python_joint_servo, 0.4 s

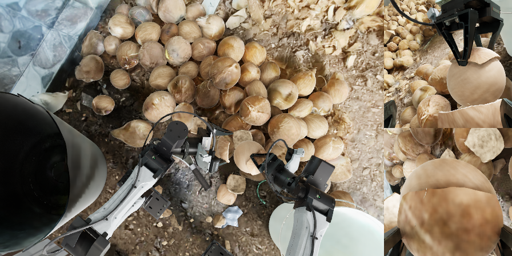R joints 10 103 85 -60 -41 19, 345 -36 300, 4 68 -74, -7 -73 -68, 81. L joints 1 62 34 4 51 51, 308 87 357, 60 -76 -26, -75 -42 -51, 98. Camera 200 129 1099, 12 10 -99, 63 -78 0
right.servo_j([0.174, 1.790, 1.475, -1.048, -0.721, 0.337])
right.gripper.move(0.081)
left.servo_j([0.024, 1.083, 0.602, 0.062, 0.884, 0.888])
left.gripper.move(0.098)

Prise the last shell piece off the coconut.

right.servo_j([0.102, 1.608, 1.653, -1.271, -0.876, 0.292])
right.gripper.move(0.066)
left.servo_j([0.094, 1.174, 0.510, 0.484, 1.220, 0.417])
